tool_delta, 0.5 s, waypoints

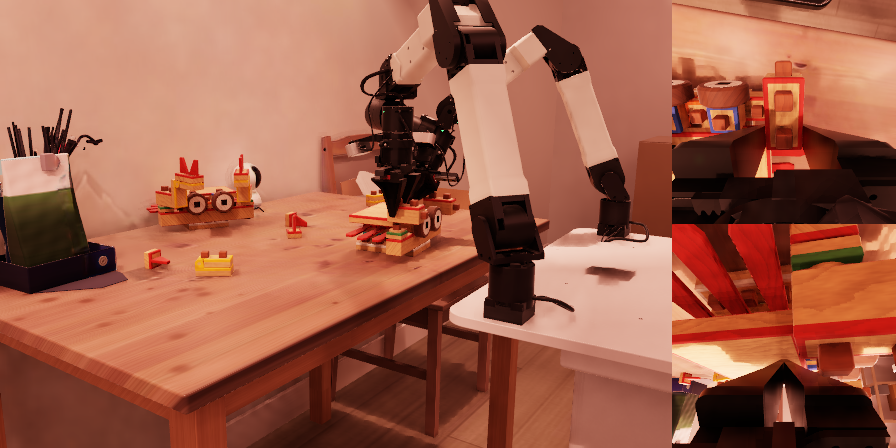R 149 243 1336, -43 70 -57, 79 -1 -61, 0. L 114 231 1207, 0 100 0, -47 0 -88, 31. Camera 334, 0 21 98, 100 0 0

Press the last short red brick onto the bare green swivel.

R515503505500506502500 L500501508500500500487
